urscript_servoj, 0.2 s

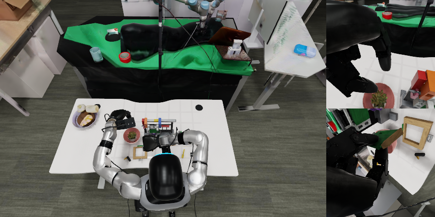R joints -91 -33 106 -4 -34 -1 -16, 272 66 162, 46 6 -89, -34 93 -11, 5, tips -8 82 124, 3 96 123, -44 50 62. L joints -55 61 -42 18 -3 11 -23, 384 182 239, -6 -38 -92, -92 37 -9, 30, tips -15 -67 126, -15 -108 125, -52 -47 58. Camera -146 11 1138, 57 -3 -82, -7 -100 -1
servoj([-1.5912, -0.5703, 1.8561, -0.0784, -0.5903, -0.0171, -0.2780]) # right
rq_move(243) # right
set_thumb([-0.008, 0.082, 0.124]) # right
set_index([0.003, 0.096, 0.123]) # right
set_middle([-0.044, 0.050, 0.062]) # right
servoj([-0.9604, 1.0634, -0.7413, 0.3181, -0.0536, 0.2005, -0.4055]) # left
rq_move(177) # left
set_thumb([-0.015, -0.067, 0.126]) # left
set_index([-0.015, -0.108, 0.125]) # left
set_middle([-0.052, -0.047, 0.058]) # left

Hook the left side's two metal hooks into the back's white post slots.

servoj([-1.5551, -0.5207, 1.8275, -0.0778, -0.5219, 0.1461, -0.1415]) # right
rq_move(255) # right
set_index([0.002, 0.097, 0.123]) # right
rq_move(168) # left
set_thumb([-0.015, -0.068, 0.126]) # left
set_index([-0.014, -0.108, 0.125]) # left
